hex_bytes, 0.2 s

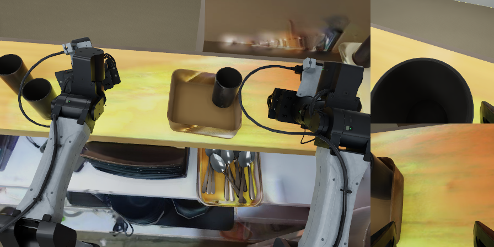R 266 568 357, -8 75 66, 99 15 -5, 70. L -230 627 481, -30 51 81, 94 -1 35, 98. Camera 942, 4 89 46, 100 -5 0

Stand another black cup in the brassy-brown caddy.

80080080080080080048E7FC7FD83E800800800000
